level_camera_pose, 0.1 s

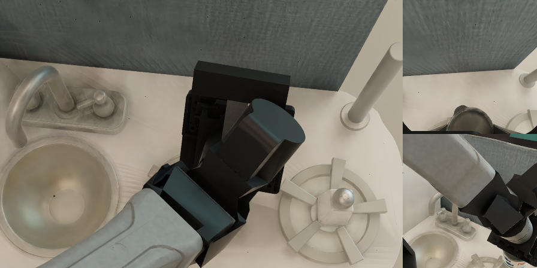R 39 735 226, 15 70 70, 98 -2 -19, 61. Camera 823, 0 95 32, 100 0 0
R510684306515570570598498481061

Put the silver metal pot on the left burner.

R502687300505572569600501491053
